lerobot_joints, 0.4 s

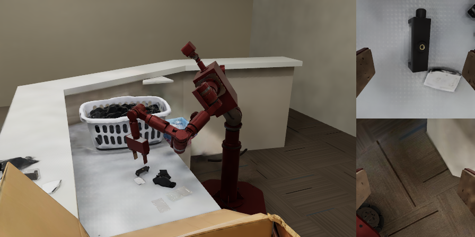R joints 117 -76 -86 -76 18 53 -9, 415 -418 -266, 31 -1 -95, -1 -100 1, 74. L joints 4 38 -55 -83 -73 111 104, 524 598 99, -8 -14 -99, -84 54 0, 74. Base. Camera 62 2149 933, 15 -93 -34, -99 -16 0
{"right_j1.pos": 117.2, "right_j2.pos": -75.6, "right_j3.pos": -85.6, "right_j4.pos": -75.9, "right_j5.pos": 18.0, "right_j6.pos": 52.5, "right_j7.pos": -9.0, "right_grip.pos": 100, "left_j1.pos": 3.6, "left_j2.pos": 38.1, "left_j3.pos": -54.8, "left_j4.pos": -82.8, "left_j5.pos": -73.0, "left_j6.pos": 110.7, "left_j7.pos": 104.2, "left_grip.pos": 100, "forward.pos": 0.0, "left.pos": 0.0, "turn_left.pos": 0.0}

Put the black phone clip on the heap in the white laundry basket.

{"right_j1.pos": 117.2, "right_j2.pos": -75.6, "right_j3.pos": -85.6, "right_j4.pos": -75.9, "right_j5.pos": 18.0, "right_j6.pos": 52.5, "right_j7.pos": -9.0, "right_grip.pos": 100, "left_j1.pos": 9.5, "left_j2.pos": 40.2, "left_j3.pos": -54.1, "left_j4.pos": -82.4, "left_j5.pos": -70.1, "left_j6.pos": 104.8, "left_j7.pos": 104.6, "left_grip.pos": 100, "forward.pos": -0.1, "left.pos": 0.1, "turn_left.pos": 0.0}
